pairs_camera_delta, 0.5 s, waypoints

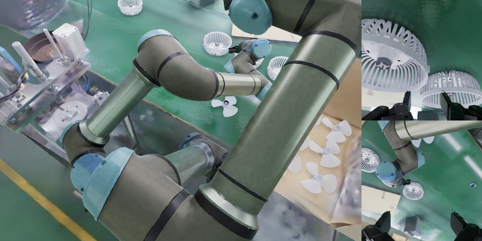R 187 -316 609, 1 -9 100, -99 17 2, 87. L 299 -380 1144, -7 -32 95, -99 14 -2, 48. Camera 864, 1 -53 -85

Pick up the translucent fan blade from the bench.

R: position x=+0 y=+0 z=+0 rotation rx=+0.0 ry=+0.0 rz=+0.0 | L: position x=-9 y=+103 z=-44 rotation rx=-19.3 ry=+7.2 rz=-20.8 grip=-1
